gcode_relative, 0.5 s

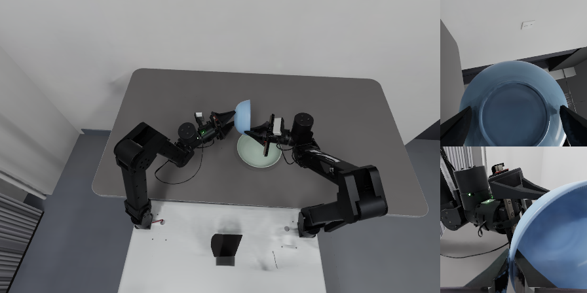R 288 -67 221, 19 98 -11, 98 -19 1, 4. L 350 -12 216, 54 -82 19, -22 8 97, 79. Camera -197 12 911, 52 2 -86, 6 -100 1

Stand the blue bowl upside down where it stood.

T1 G91 G1 X0.8 Y-0.8 Z0.5 A0.0 B-0.1 C-0.1 S0.0
T2 G91 G1 X0.5 Y0.9 Z-0.6 A-0.2 B0.2 C0.2 S21.9
